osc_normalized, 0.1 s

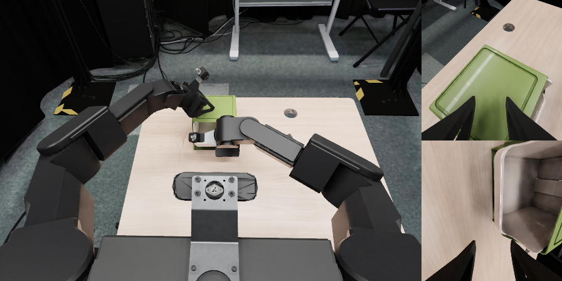R 509 -21 107, 48 -1 -88, 88 -1 48, 42. L 630 41 152, 41 -65 -64, -84 -54 1, 37. Camera -94 -10 846, 64 4 -77, 3 -100 -3

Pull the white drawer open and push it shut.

[-0.001, 0.017, -0.006, 0.000, 0.000, 0.000, 0.16, 0.001, 0.002, 0.002, -0.001, -0.004, -0.009, 0.24]
